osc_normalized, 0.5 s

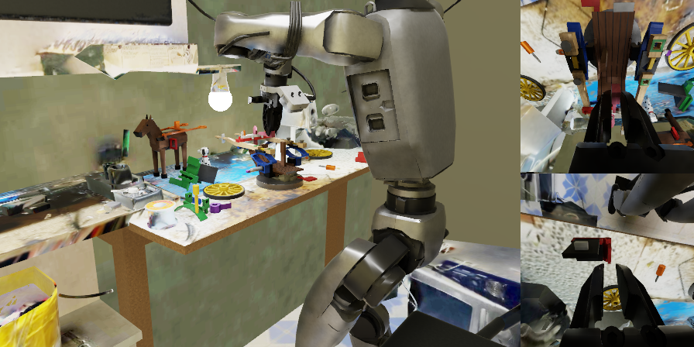R 168 -255 64, 0 4 -100, -19 98 4, 14. L 251 30 118, 14 -3 -99, 18 98 0, 10. Camera -363 749 302, 64 -71 -29, -74 -67 0

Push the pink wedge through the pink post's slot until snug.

[0.000, 0.000, 0.000, 0.000, 0.000, 0.000, 0.63, 0.005, -0.015, 0.017, 0.012, -0.011, 0.002, 1.00]
